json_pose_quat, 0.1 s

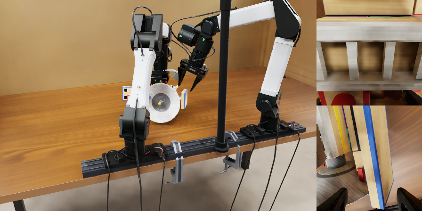R 212 -14 151, 10 33 -94, -66 -68 -31, 50. L 317 59 97, -24 12 -96, -84 47 27, 63. Camera -722 420 517, 87 -30 -40, -33 -95 -1
{"right": {"position": [0.212, -0.014, 0.151], "rotation": [0.172, -0.917, 0.360, 0.014], "gripper": 0.050}, "left": {"position": [0.317, 0.059, 0.097], "rotation": [0.073, 0.504, -0.854, -0.112], "gripper": 0.063}}

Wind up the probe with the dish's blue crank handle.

{"right": {"position": [0.208, -0.012, 0.141], "rotation": [0.169, -0.919, 0.355, 0.015]}, "left": {"position": [0.309, 0.060, 0.085], "rotation": [0.092, 0.500, -0.852, -0.124], "gripper": 0.023}}
